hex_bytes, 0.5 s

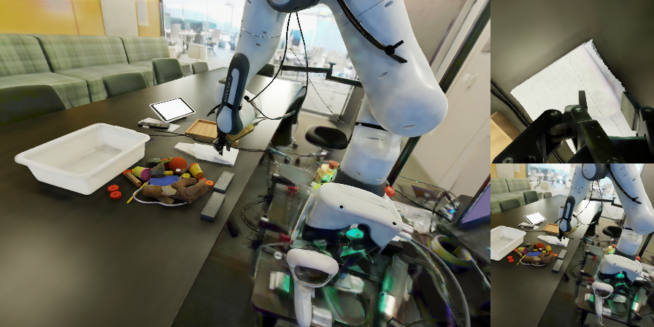R -26 484 890, 3 96 28, -68 23 -70, 40. Camera 560, 8 52 85, 99 -15 0

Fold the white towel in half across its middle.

7057E87EC89781AC298C5
